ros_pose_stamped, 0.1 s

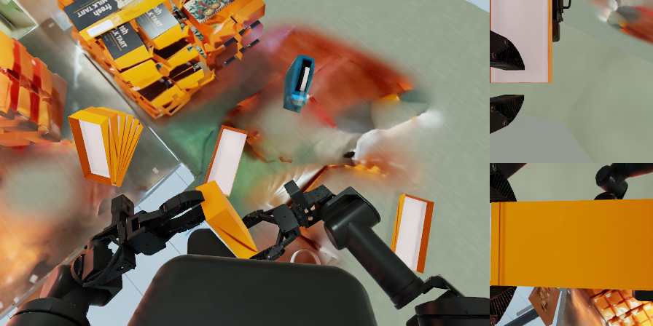R 114 5 199, -45 89 -9, 78 34 -53, 90. L 210 89 391, 45 -89 9, 44 31 84, 31. Camera 150 1 973, 24 -1 -97, -2 -100 0
right_pose: {position: {x: 0.1136, y: 0.0051, z: 0.1988}, orientation: {x: -0.545, y: -0.496, z: -0.180, w: 0.651}}
right_gripper: {position: 0.0903}
left_pose: {position: {x: 0.2099, y: 0.0894, z: 0.3912}, orientation: {x: 0.586, y: 0.333, z: -0.033, w: 0.738}}
left_gripper: {position: 0.0307}

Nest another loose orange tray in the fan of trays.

right_pose: {position: {x: 0.1135, y: 0.0050, z: 0.1987}, orientation: {x: -0.546, y: -0.496, z: -0.180, w: 0.651}}
right_gripper: {position: 0.0741}
left_pose: {position: {x: 0.2114, y: 0.0855, z: 0.3912}, orientation: {x: 0.587, y: 0.334, z: -0.036, w: 0.736}}
left_gripper: {position: 0.0272}
